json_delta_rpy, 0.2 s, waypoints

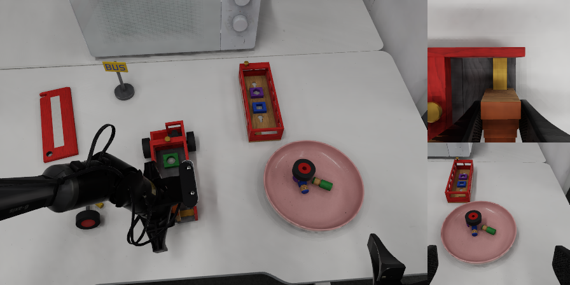R 109 -320 252, 86 -4 -50, -4 -100 1, 100. L 255 15 38, 13 -25 -96, -99 -10 -11, 30. Camera 0 -54 693, 53 -4 -85, -7 -100 0

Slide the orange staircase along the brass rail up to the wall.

{"right": {"position": {"x": 0.0, "y": 0.0, "z": 0.1}}, "left": {"position": {"x": 0.0, "y": 0.9, "z": -1.0}, "rotation": {"roll": 0.4, "pitch": 0.3, "yaw": 0.4}, "grip": 0.36}}
